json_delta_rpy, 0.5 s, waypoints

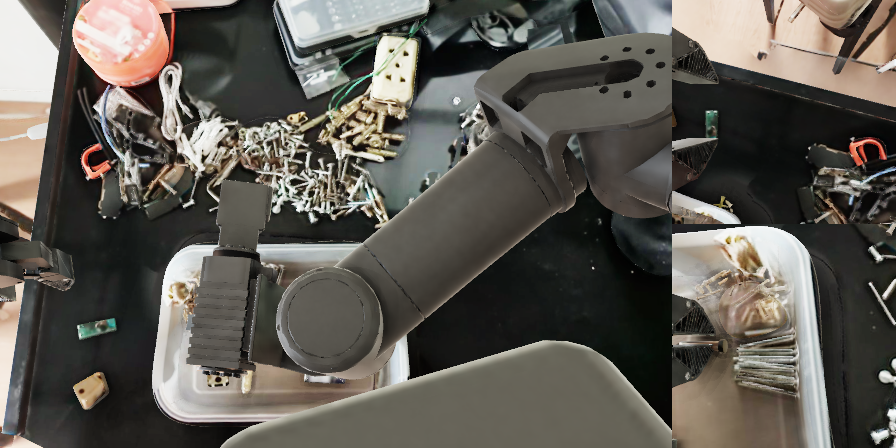R 226 116 22, 4 13 -99, -28 -95 -14, 9. L 308 302 113, 0 0 -100, 3 -100 0, 49. Camera 142 21 802, 24 -5 -97, -19 -98 0

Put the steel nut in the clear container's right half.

{"right": {"position": {"x": 13.2, "y": -18.3, "z": 50.3}, "rotation": {"roll": -0.8, "pitch": -0.2, "yaw": 2.5}, "grip": 0.19}, "left": {"position": {"x": -0.1, "y": 0.1, "z": -0.1}, "grip": 0.46}}
